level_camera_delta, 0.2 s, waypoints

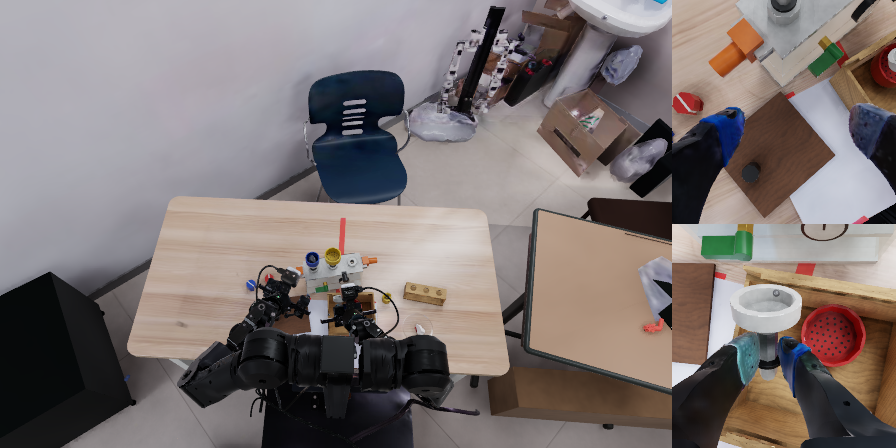R 21 1219 415, -30 75 58, 95 18 25, 12. L -109 1156 442, 34 73 59, 87 -1 -49, 67. Camera 1324, 1 86 50, 100 -1 0

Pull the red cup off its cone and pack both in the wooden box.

R494521504501500500488 L479503507503500500501
